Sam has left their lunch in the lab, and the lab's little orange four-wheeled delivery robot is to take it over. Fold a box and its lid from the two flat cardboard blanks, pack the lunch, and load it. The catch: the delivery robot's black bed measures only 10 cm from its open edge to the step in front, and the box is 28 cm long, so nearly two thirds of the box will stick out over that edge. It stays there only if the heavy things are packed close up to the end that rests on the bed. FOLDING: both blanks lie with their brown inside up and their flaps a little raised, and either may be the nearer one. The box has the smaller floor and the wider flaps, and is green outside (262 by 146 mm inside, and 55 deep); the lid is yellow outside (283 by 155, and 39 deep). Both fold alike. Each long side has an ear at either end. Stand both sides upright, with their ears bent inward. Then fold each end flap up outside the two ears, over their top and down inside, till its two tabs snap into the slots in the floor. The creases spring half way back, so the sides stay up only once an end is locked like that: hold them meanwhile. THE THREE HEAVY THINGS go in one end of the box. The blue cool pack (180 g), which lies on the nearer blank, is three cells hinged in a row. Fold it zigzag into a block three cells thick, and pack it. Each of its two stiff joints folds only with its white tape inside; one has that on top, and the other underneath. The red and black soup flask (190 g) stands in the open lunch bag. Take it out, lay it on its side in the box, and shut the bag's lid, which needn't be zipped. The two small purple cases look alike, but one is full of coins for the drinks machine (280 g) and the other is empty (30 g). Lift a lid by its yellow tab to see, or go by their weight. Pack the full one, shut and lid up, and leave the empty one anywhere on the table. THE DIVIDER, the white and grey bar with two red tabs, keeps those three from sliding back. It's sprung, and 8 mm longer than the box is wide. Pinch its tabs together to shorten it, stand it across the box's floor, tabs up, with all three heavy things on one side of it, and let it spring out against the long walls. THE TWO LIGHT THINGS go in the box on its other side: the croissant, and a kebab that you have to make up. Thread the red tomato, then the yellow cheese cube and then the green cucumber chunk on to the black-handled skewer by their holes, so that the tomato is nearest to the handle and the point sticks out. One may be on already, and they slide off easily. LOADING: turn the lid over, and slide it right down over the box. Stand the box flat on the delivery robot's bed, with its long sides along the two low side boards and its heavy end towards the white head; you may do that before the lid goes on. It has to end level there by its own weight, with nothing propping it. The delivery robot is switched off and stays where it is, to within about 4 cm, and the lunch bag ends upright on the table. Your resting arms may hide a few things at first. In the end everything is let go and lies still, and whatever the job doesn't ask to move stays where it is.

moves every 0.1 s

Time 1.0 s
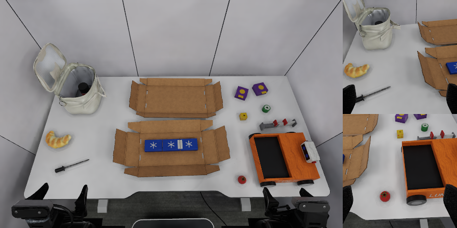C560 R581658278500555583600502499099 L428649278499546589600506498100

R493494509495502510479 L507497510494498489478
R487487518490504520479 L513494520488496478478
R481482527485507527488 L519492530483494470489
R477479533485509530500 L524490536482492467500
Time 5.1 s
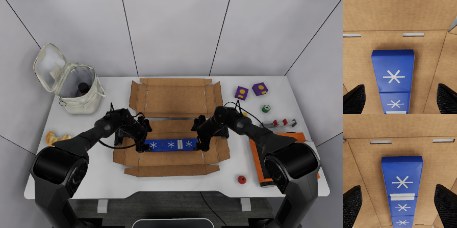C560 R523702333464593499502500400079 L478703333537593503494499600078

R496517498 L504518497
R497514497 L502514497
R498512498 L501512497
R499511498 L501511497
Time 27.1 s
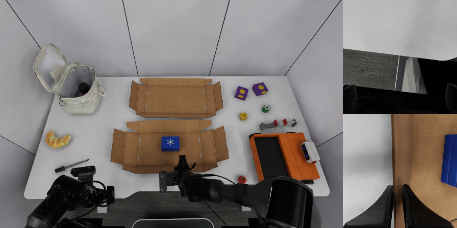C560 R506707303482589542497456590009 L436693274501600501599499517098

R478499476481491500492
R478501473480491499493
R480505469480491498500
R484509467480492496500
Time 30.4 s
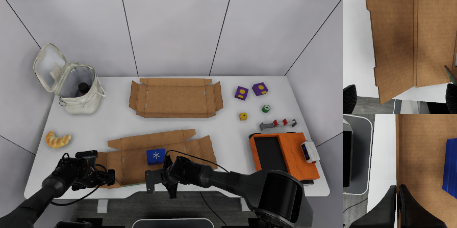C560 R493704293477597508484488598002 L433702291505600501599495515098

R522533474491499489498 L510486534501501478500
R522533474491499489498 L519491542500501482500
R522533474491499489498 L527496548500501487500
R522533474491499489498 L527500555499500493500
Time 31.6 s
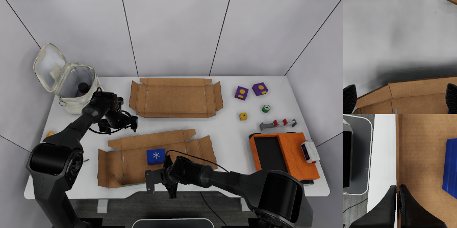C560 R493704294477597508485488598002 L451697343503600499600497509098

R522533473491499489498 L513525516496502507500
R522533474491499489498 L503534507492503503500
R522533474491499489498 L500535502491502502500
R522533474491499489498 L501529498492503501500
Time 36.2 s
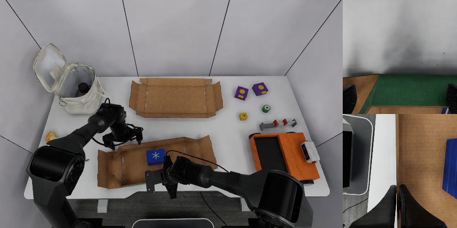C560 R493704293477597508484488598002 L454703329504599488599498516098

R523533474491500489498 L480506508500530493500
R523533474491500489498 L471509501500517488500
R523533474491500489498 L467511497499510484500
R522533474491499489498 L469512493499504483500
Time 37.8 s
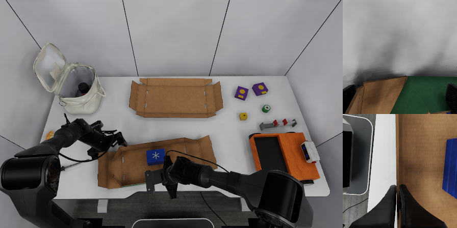C560 R493704293477597508484488598002 L443708324535594500586468541098

R522533474491499489498 L514494501496501513500
R523533474491499489498 L515493501495501516500
R523533474491500489498 L518491501494500516500
R522533474491500489498 L522491501494500514500
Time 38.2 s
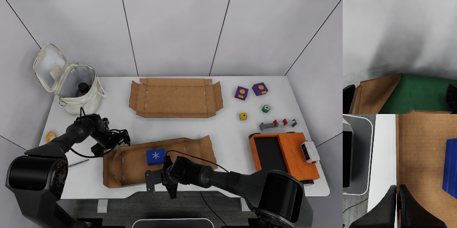C560 R493704293477597508484488598002 L445706324520598495589484542099

R522533474491500489498 L524492502495500513500
R523533474491499489498 L525494501496499512500
R523533474491499489498 L523496501496499513500
R523533474491500489498 L518496500497499515500
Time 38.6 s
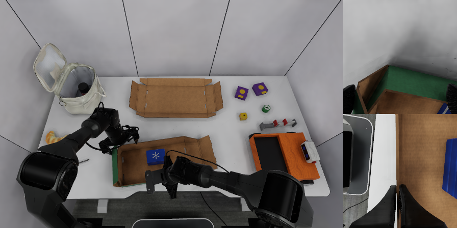C560 R493704293477597508484488598002 L452702325504599491589500545099

R522533474491500489498 L514495500498500518500
R522533474491500489498 L509494499499501519500
R523533474491499489498 L504493500500501519500
R523533474491499489498 L504494501503501515500
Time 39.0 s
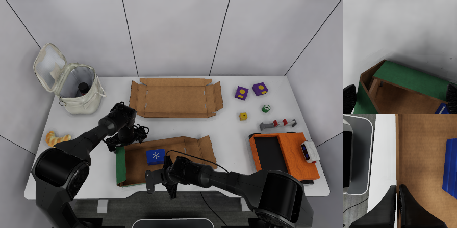C560 R493704293477597508484488598002 L455700326486599490587517546099

R522533474491500489498 L506496502506502511500
R522533474491500489498 L510498503506502507500
R522533474491500489498 L515499504505503504500
R523533474491499489498 L519500504504502502500
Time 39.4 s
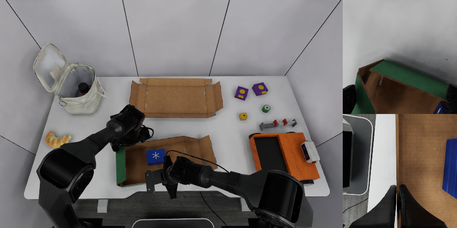C560 R493704293477597508484488598002 L458698326479598495586521547099

R523533474491499489498 L522501504503502500500
R522533474491499489498 L521503504502501499500
R522533474491500489498 L520505504500501498500
R523533474491500489498 L518507504500500495500
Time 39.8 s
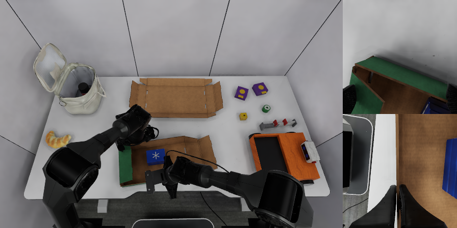C560 R493704293477597508484488598002 L462699327479598497586520547099

R522533474491500489498 L518508503500500492500
R522534474491499489498 L517510502501500488500
R523533474491499489498 L516513501501499485500
R523533474491500489498 L514515500501498483500
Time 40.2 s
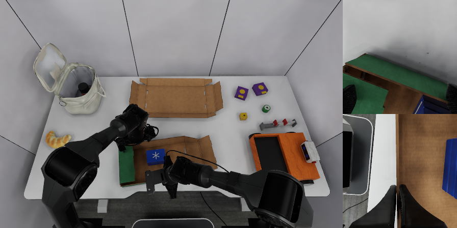C560 R493704293477597508484488598002 L464699327487599495587513548099

R522533474491500489499 L512516499501498482500
R522533474491500489498 L511517499501498487500
R522533474492499489498 L511518499500498492500
R523533474492499489498 L511519499500499495500
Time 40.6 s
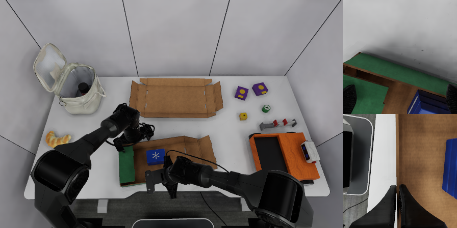C560 R493704293477597508484488598002 L464698327498600497587504549099

R523533474491500489498 L511520499499499496500
R522533474491500489498 L511520499499499496500
R523533474491499489498 L511520499500499496500
R523533474492499489498 L511520499500499497500
R523533474492500489498 L511520499500499497500
R523533474491500489498 L510515499499500502500
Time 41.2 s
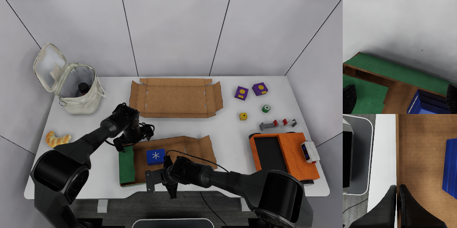C560 R493704293477597508484488598002 L464698327498600497587503549099

R522533474491500489498 L509511499497500508500
R523533474492499489498 L509508498498500512500
R523533474492500489498 L507503498500501514500
R522533474491500489498 L503502499501502510500
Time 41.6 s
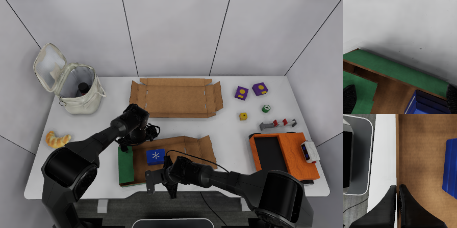C560 R493704293476597508484488598002 L466699327489599495586512550099

R522533474491500489498 L501501500502502506500
R523533474491499488498 L500502500501502503500
R523533474491499488498 L500503500500502502500
R522533474491500489498 L500505499498502500500
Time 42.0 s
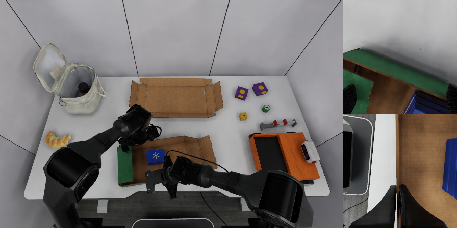C560 R493704293476597508484488598002 L467699327486599496585514551099

R522533475492499489498 L500507499496501499500
R522533475492499489498 L500510499497501495500
R522533474491500488498 L501512498499501492500
R523533474491500488498 L501512498500501493500
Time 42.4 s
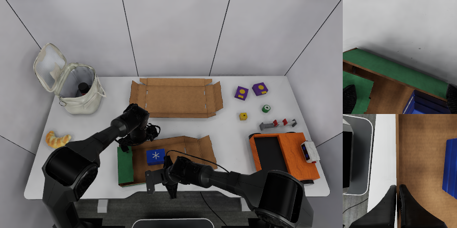C560 R493704293476597508484488598002 L467700327491599495585510551099

R523533474491500489498 L501513497501501492500
R522533475492500489498 L500515497501500490500
R522533475492499489498 L501515497500500491500
R523533474491500488498 L501515497499500495500
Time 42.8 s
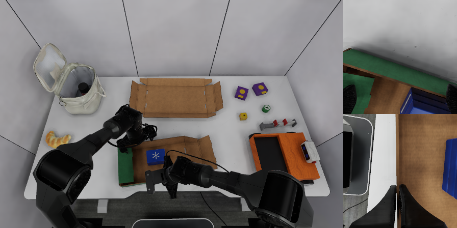C560 R493704293476597508484488598002 L467699327500600497586502550099

R523533474491500488498 L501516497
R523533474491499488498 L500516497
R522533474492499489498 L500516497
R522533475492500489498 L500516497
R522533474492500489498 L500516497
R523533474491500488498 L500516497
R523533474491500488498 L500516497
R522533474491499488498 L500514497497500504500
R522533474492499489498 L499512497496500508500
R522533474492500489498 L499510496495500512500
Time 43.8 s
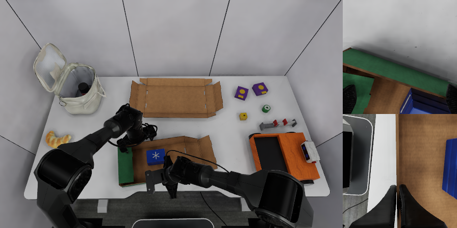C560 R493704293476597508484488598002 L467700327498600496586504551099

R522533474492500489498 L499508497494501515500
R523533474491500488498 L498505497494501516500
R523533474491500488498 L497502497494501516500
R522533474491500488498 L497502496496502511500
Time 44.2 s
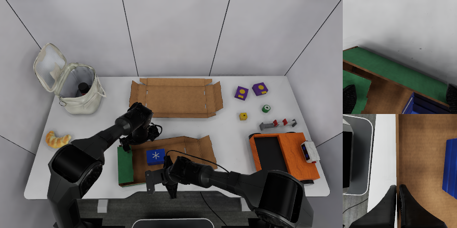C560 R493704293476597508484488598002 L467700327485599492584517552099

R522533474492500489498 L497502496497502508500
R522533475492500489498 L497503496496502505500
R522533475492500489498 L497503496496502505500
R522533474491500488498 L497503496496502504500
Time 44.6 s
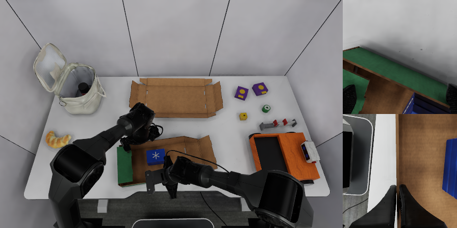C560 R493704293476597508484488598002 L467700327484598492583518552099

R523533474491500488498 L497503496496502504500
R523533474491500488498 L498503496496502504500
R522533475492500489498 L497502496496501503500
R522533475492500489498 L498501496496501503500
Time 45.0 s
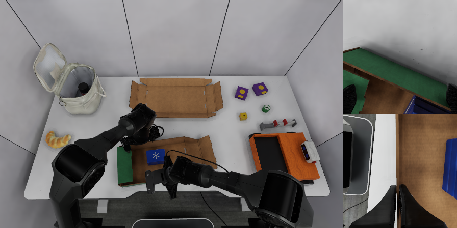C560 R493704293476597508484488598002 L467701327482598492584520551099

R522533475492500489498 L498501496496500502500
R522533474491500488498 L498500496496500502500
R522533474491500488498 L498500497496500502500
R523533474491500488498 L498500497496500502500
R522533475492500489498 L498500497496500502500
R522533475492500489498 L497502496500500498500
R522533475492500489498 L497504496502500495500
R522533474491500488498 L498506496501500493500
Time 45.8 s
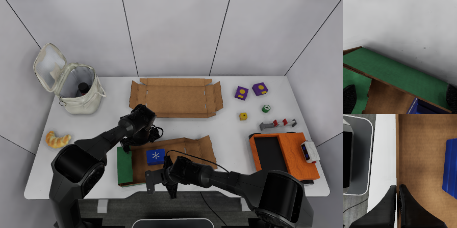C560 R493704293476597508484488598002 L467701326482598492584520550099

R523533474491500488498 L500507501503499491500
R523533474491500488498 L502509502503499489500
R522533475492500489498 L502511502503499488500
R522533475492500489498 L502512503504499487500
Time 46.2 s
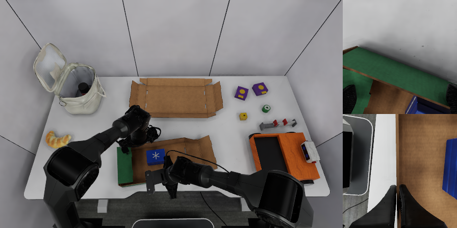C560 R493704293476597508484488598002 L467701326490599494586512550099

R522533475492500489498 L502513503504499487500
R523533474491500488498 L501512503504499490500
R523533474491500488498 L501511503503500493500
R523533474491499488498 L501510503503499496500
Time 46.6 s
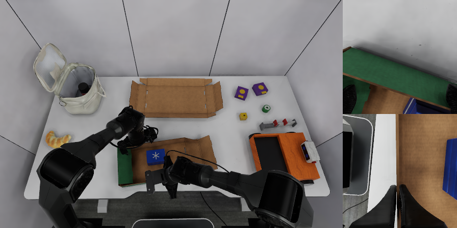C560 R493704293476597508484488598002 L467701326497600495586505550099

R522533475492500489498 L501510503502499497500
R522533475492500489498 L501510503502499497500
R522533475492500489498 L501510504502499497500
R523533474491500488498 L501510504502499497500
R523533474491500488498 L501510503502499497500
R523533475490499488498 L499509501503493497500
R522533475489499488498 L498507498503486496500
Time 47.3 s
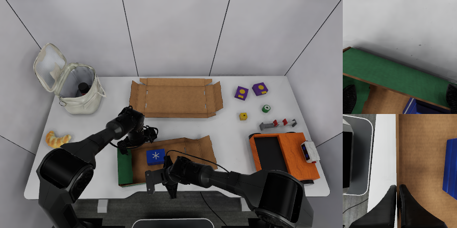C560 R493704293476597508484488598002 L467702326497600496586505551099

R521532476488499488498 L496506496503480496500
R521531477487500488498 L495505494502475496500
R521531477487500488498 L493503493503474497500
R522530478487500488498 L492501493503473497500
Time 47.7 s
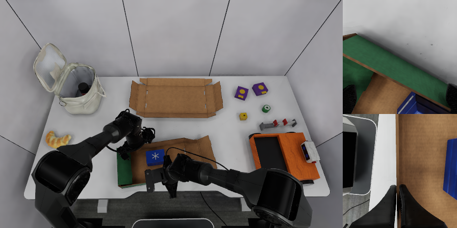C560 R493704293476597504483492598002 L466703323500600496573503568099

R522530478488500489498 L491500494504473498500
R522530478489500489498 L491499495505473499500
R522530478490500488498 L492499497505474499500
R522530478491501488498 L493499498506475499500
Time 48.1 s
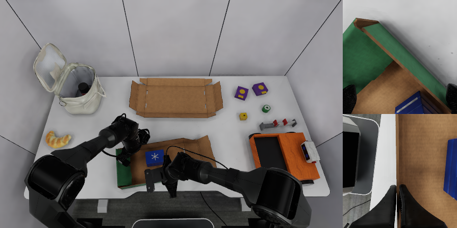C560 R493704293476597502482493598002 L464703319500600496552503586099

R523530479491501488498 L494499499506480499500
R523531479491501488498 L494498500506481500500
R523531479491502488498 L493498500506481500500
R523531479491502488498 L494498501506483500500
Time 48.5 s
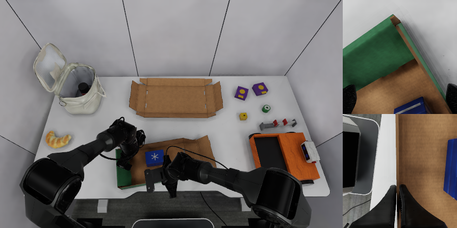C560 R493704293476597502482493598002 L462703316499600497533503594099

R523530479491502488498 L496497503506489499500
R523530479491502488498 L498497505506494499500
R523531479491502488498 L499497506505497498500
R523531479491502488498 L499497506505498498500
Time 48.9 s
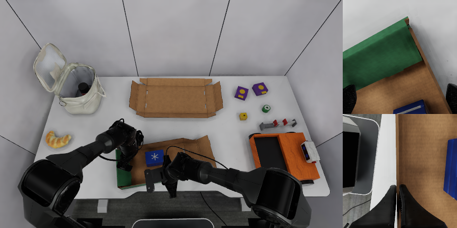C560 R493704293476597502481493598002 L461703316498600497527503596099

R523531479491502488498 L499497506505499498500
R523531479491502488498 L499497506505499498500
R523531479491502488498 L499497506505498498500
R523531479491502488498 L499497506505498498500
R523531479491502488498 L499497506505499498500
R523531479491502488498 L499497506505499498500
R523531479491502488498 L499497506505499498500
R523531479491502488498 L499497506505499498500
R523530479491502488498 L499497506505499498500
R523531479491502488498 L500498506504499499500
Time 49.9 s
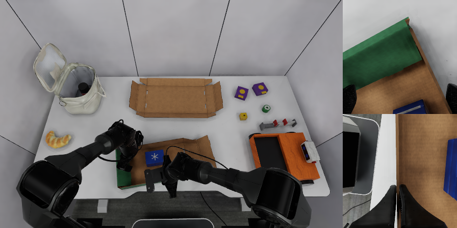C560 R493704293476597502481493598002 L461703316499600499527501596099

R523531479491502488498 L500498506503499499500
R523531479491502488498 L501498505
R523531479491502488498 L501498505
R523531479491502488498 L501498505
R523531479491502488498 L501498505
R523530479491502488498 L501498505
R523530479491502488498 L501498505
R523531479491502488498 L501498504
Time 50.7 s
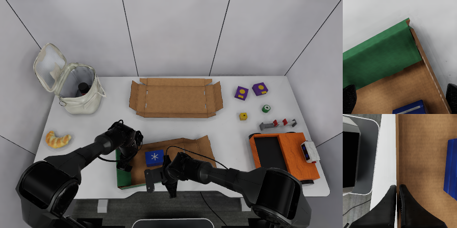C560 R493704293476597502481493598002 L461703316499600499526501597099

R523531479491502488499 L501498504
R523531479491502488498 L501499504
R523531479491502488498 L501499504
R523531479491502488498 L501499504
R523531479491502488498 L499496501508498496500
R523531479491502488498 L497493498515496492500
R523531479491502488498 L495491494518495490500
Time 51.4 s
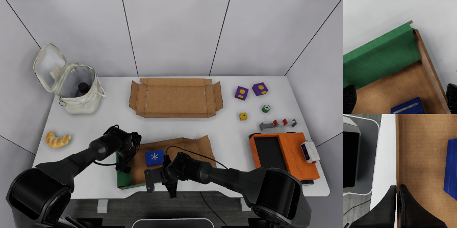C560 R493704293476597502481493598002 L461702316503600507524493597099

R523531479491502488498 L495492492518494490500
R523531479491502488498 L496495488512494492500
R523531479491502488498 L498498485507495494500
R523531479491502488498 L500501481502496496500
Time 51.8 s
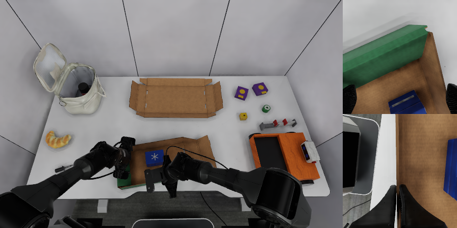C560 R493704293476597502481493598002 L459699312512596526515473595099

R523531479491502488498 L501503478499497498500
R523531479491502488498 L500506481493498501500
R523531479491502488498 L499508484488498504500
R523531479491502488498 L497511488481499508500
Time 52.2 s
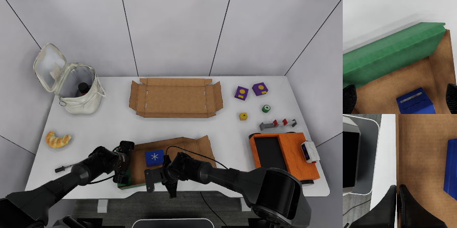C560 R493704293476597502481493598002 L459699309511597523512476596099

R523531479491502488498 L496514490475500511500
R523531479491502488498 L493514490473500511500
R523531479491502488498 L491511490473500511500
R523531479491502488498 L487505489476501508500
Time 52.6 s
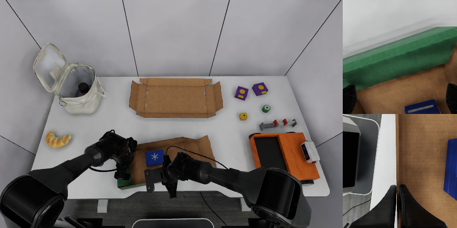C560 R493704293476597502481493598002 L459702308502600499511500599099

R523531479491502488498 L483499489479503507500
R523531479491502488498 L482496488483507505500
R523531479491502488498 L482495488486510504500
R523531479491502488498 L484497488489513503500
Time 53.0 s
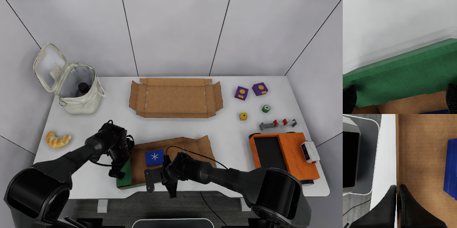C560 R493704293476597502481493598002 L455700306498599485515515598099

R523531479491502488498 L487499490492513503500
R523531479491502488498 L490500492494512503500
R523531479491502488498 L492501492495511502500
R523530479491502488498 L492501491496512502500
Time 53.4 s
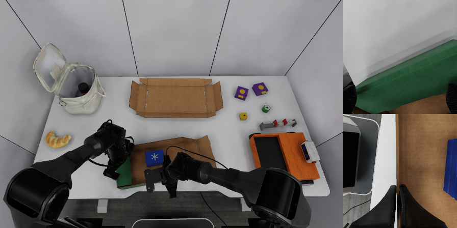C560 R493704293476597502481493598002 L451700305494598482531519593099

R523530479491502488498 L492502490497514501500
R523531479491502488498 L492503491498516500500
R523531479491502488498 L493504492500518499500
R523531479491502488499 L493506495501521497500
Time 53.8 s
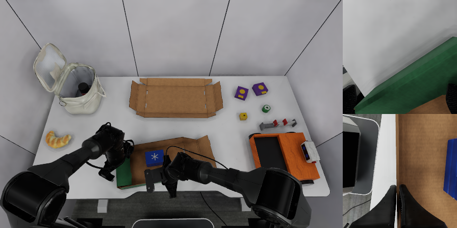C560 R493704293476597502481493598002 L449700303492598484547518587099

R523531479491502488498 L493506496503523496500
R523531479491502488498 L494507498503525495500
R523531479491502488498 L494507501504525494500
R523531479491502488498 L494506502505525493500
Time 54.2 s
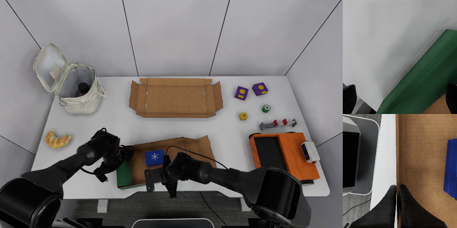C560 R493704293476597502481493598002 L447701303493599491569511572099

R523531479491502488498 L495506503505526493500
R523531479491502488498 L496506503505526492500
R523531479491502488498 L496506502505525492500
R523531479491502488498 L497506501505525492500
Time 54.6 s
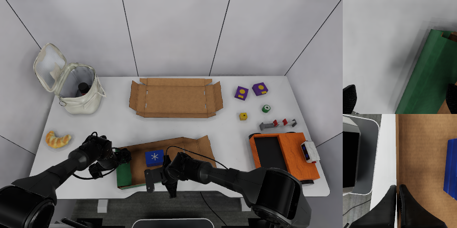C560 R493704293476597502481493598002 L444703305499600500587501549099

R523531479491502488498 L497506500505525492500
R523531479491502488498 L497507499504525492500
R523531479491502488498 L497507499504526492500
R523531479491502488498 L499505497502518494500
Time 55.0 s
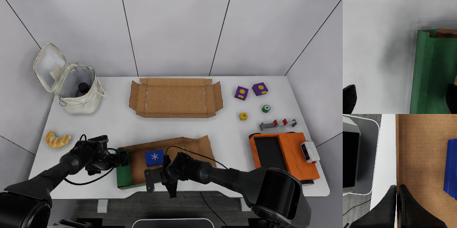C560 R493704293476597502481493598002 L443704306508600506597491524099

R523531479491502488498 L500504496500510497500
R523530479491502488498 L501503494498503499500
R523530479491502488498 L501502495
R523531479491502488498 L501502495
R523531479491502488498 L501502495
R523531479491502488498 L501502495
R523531479491502488498 L501502495
R523531479491502488498 L501502495
R523531479491502488498 L501502496
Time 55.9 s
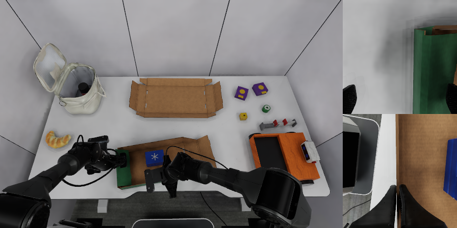C560 R493704293476597502481493598002 L443704306509599506598489519099

R523531479491502488498 L501502496
R523531479491502488498 L501502497
R523531479491502488498 L501501497
R523531479491502488498 L500501497
R523531479491502488498 L500501497
R523531479491502488498 L500501497
R523531479491502488498 L501501497
R523531479491502488498 L501501497
R523531479491502488498 L501501497
R523531479491502488498 L500501498
R523531479491502488498 L500501498
R523531479491502488498 L500501498
R523531479491502488498 L501501497
R523531479491502488498 L501501498
R523531479491502488498 L500501498
R523530479491502488498 L507501498499500497460
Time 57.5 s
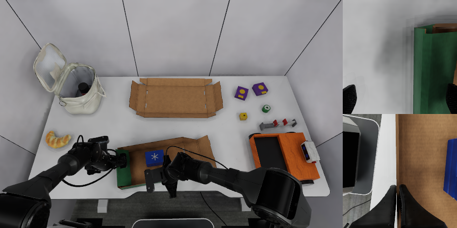C560 R493704293476597502481493598002 L443704306510599506598489519099

R523530479491502488498 L514500498500500495460
R523531479491502488498 L517500499500500494460
R524532480490502488498 L517500499501501494470
R524532480490502488498 L514501499500501496483
